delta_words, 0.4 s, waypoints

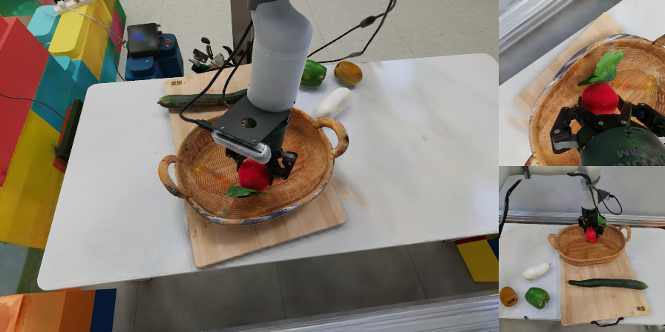R 16 472 216, -9 98 -17, -92 -1 40, 74. Camera 555, 0 89 45, 100 -1 0

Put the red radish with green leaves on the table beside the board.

R right 55 up 85 away 54 tipaway 2 cw 6 close 41
